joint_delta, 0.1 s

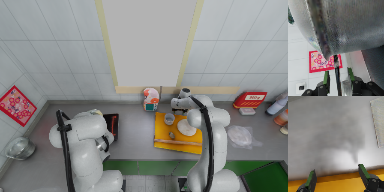R joints 0 40 -2 -101 2 141 9, 661 -323 15, 0 0 -100, -18 -98 0, 87. L joints 7 14 11 -165 150 95 -90, 408 577 139, 67 74 -5, -3 -3 -100, 42. Camera -128 63 1135, 68 -2 -73, -2 -100 0

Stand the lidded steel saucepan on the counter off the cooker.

R500508501495501514499500 L510509510527519518504494
